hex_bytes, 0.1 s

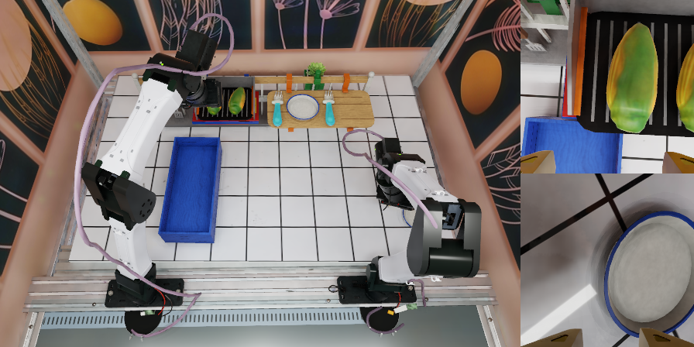R 397 885 392, 49 87 1, 79 -44 -44, 28. L -152 671 594, -1 84 54, 100 -2 5, 48. Camera 945, 0 88 48, 100 0 0

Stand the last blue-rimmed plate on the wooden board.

80A80184A800800800B3E800800800800800800791
